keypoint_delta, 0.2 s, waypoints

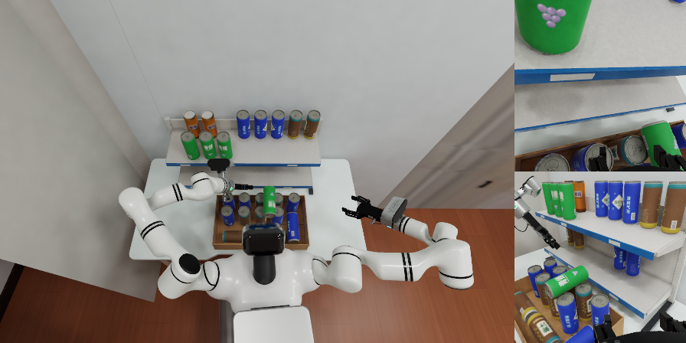R 372 992 439, -64 50 58, 67 0 74, 62. L -60 1063 553, 39 83 40, 92 -33 -20, 61. Camera 1319, 0 86 51, 100 0 0

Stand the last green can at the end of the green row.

R500500500500500500500500500 L540503495498510485488512478
